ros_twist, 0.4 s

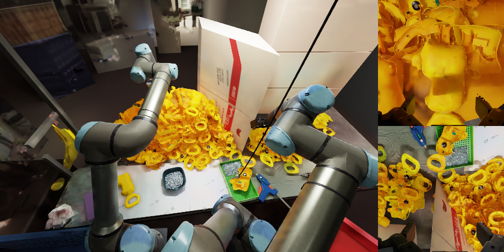R 376 -301 424, 49 -1 -87, 0 100 -1, 88. L 793 194 343, 21 -18 -96, 25 96 -13, 87. Camera -91 29 943, 69 0 -73, -2 -100 -2

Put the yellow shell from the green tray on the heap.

right_twist: {linear: {x: 0.000, y: 0.000, z: 0.000}, angular: {x: 0.00, y: 0.00, z: 0.00}}
right_gripper: {position: 0.088}
left_twist: {linear: {x: -0.274, y: -0.196, z: 0.222}, angular: {x: -0.08, y: 0.14, z: -0.16}}
left_gripper: {position: 0.088}
